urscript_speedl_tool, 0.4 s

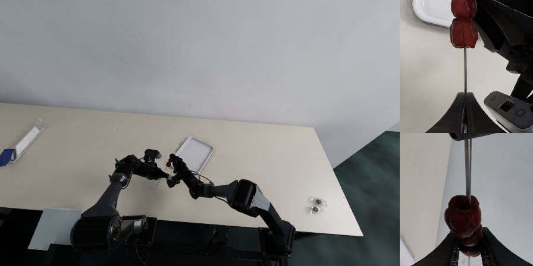R -137 779 447, -60 6 80, -6 -100 3, 19. L -180 778 350, 41 89 21, 88 -32 -35, 1. Camera 919, 1 79 62, 100 -1 0

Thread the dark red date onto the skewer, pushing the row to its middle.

speedl(in_tool([0.000, 0.000, 0.000, 0.00, 0.00, 0.00]), a=5) # right
rq_move(218) # right
speedl(in_tool([-0.002, 0.001, 0.001, 0.00, 0.00, 0.00]), a=5) # left
rq_move(255) # left
